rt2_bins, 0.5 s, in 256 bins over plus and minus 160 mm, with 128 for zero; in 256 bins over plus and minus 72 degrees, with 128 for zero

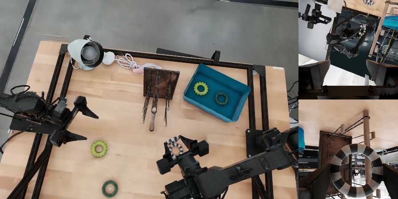R -58 -71 152, 70 43 -57, -50 87 5, 60. L -50 222 212, -22 -97 0, 93 -22 -28, 80. Camera -168 18 910, 32 2 -95, 11 -99 2

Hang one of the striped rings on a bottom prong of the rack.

0 148 135 62 126 127 128 194 128 128 128 128 128 128 0
